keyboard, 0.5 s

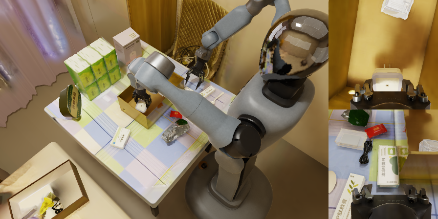R 163 1122 878, -29 87 -40, -79 1 61, 70. L -120 1099 723, -3 100 -1, 88 2 -48, 62. Camera 1170, 0 84 54, 100 0 0

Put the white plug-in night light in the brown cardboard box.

R> a9 f26 s12 x40 L> d1 f29 s1 z22
